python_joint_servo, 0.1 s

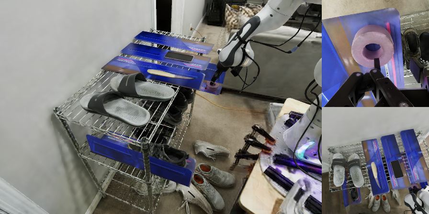R joints -56 50 16 -117 -4 177 -42, 489 -361 -67, 26 0 -96, -1 100 -1, 48. Camera 232 658 641, 40 -60 -69, -83 -55 0
arm.servo_j([-0.977, 0.877, 0.286, -2.049, -0.068, 3.090, -0.731])
arm.gripper.move(0.048)

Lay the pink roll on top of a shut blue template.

arm.servo_j([-1.008, 0.895, 0.310, -2.031, -0.069, 3.096, -0.749])
